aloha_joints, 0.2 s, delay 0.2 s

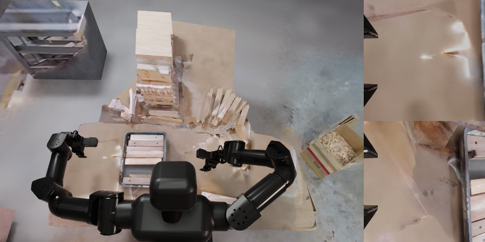R joints -94 -54 138 -115 -52 17 15, 343 -156 99, 4 47 -88, 100 -8 1, 66. L joints -19 68 -28 -69 -17 -11 -77, 393 560 132, -1 -5 -100, -100 1 1, 64. Camera -89 -27 1428, 48 0 -88, 2 -100 1
[-0.330, 1.195, -0.487, -1.196, -0.295, -0.198, -1.341, 0.60, -1.638, -0.944, 2.415, -2.004, -0.913, 0.300, 0.254, 0.61]

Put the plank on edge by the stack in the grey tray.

[-0.330, 1.195, -0.487, -1.196, -0.295, -0.198, -1.341, 0.60, -1.709, -1.150, 2.536, -2.093, -0.769, 0.273, 0.297, 0.61]
